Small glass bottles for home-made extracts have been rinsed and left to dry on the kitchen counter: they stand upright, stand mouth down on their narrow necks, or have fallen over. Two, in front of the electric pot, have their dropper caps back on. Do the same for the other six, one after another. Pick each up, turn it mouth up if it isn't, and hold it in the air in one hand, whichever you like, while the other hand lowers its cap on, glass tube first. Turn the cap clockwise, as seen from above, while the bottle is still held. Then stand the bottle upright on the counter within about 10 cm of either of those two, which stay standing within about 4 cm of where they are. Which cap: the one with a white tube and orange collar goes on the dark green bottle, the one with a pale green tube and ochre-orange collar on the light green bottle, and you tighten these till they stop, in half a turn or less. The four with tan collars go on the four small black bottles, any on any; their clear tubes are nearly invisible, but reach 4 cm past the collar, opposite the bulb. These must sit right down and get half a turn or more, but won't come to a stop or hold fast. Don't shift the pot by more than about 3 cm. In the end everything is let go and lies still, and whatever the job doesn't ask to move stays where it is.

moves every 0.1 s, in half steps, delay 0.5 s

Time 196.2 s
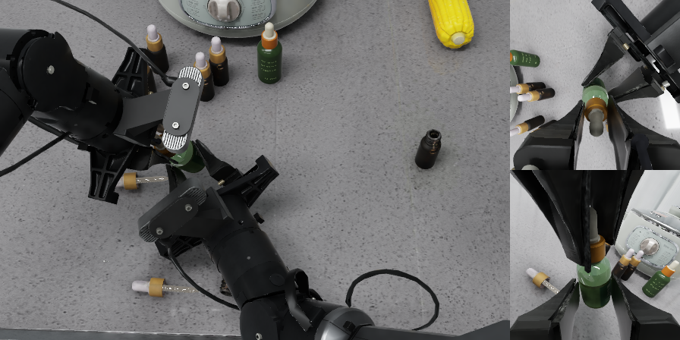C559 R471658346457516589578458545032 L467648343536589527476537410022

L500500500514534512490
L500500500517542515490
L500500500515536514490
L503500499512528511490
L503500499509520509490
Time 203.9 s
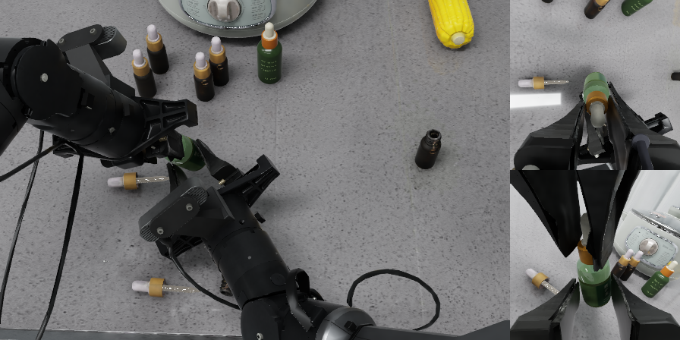C559 R471657346457516589579458545031 L468648342537589527593462498022

hold
hold
hold
L501500498498498499517
L501500498498498499517
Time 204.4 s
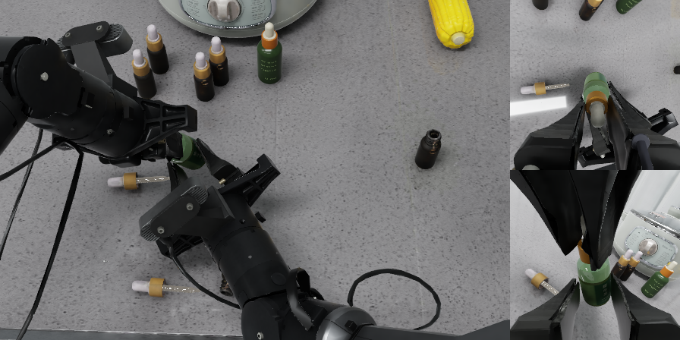C559 R471657347457515589579458545031 L468648343536589528593465490022

L503498499497496496511
R503494504500504504490 L498500499496494495500
R504494505500504504490 L498500499497494496500
R503494504 L498500499497494496500
R514498521495508511490 L489478495500496496500
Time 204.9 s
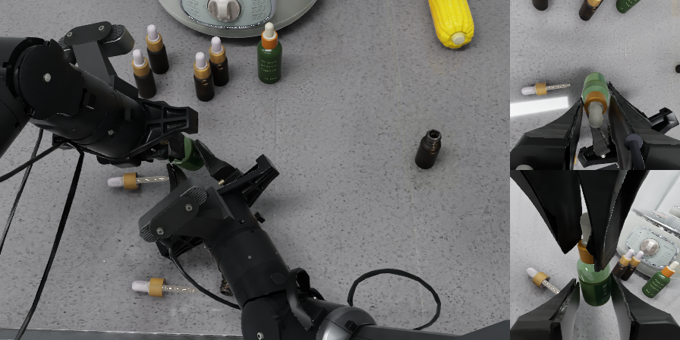C559 R471658346456517588577457546031 L468648342536589528593466488031

R524502537490510515490 L483454489504496493500
R533506553483514520490 L475440483503490490500
R546510569479516523490 L468438484501482489500
R551510576477518527490 L470464493492470489494
R554510579477520531490 L474490502486462488494
R551506580477518531490 L478512509481458488495
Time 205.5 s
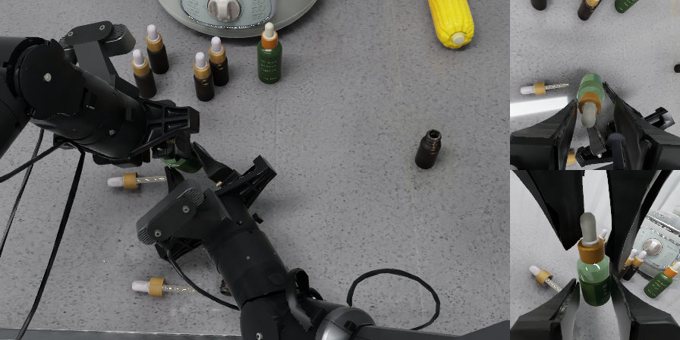C559 R470658346456517588578458547031 L468647342536589528593465489037

R551504580479518532490 L479522510479458489500
R547500574483516529490 L481530510478458491500
R544498568485516528490 L483538511475458492500
R538504558487512525490 L483544511475456492500
R534510551489510521490 L481546510474456493500
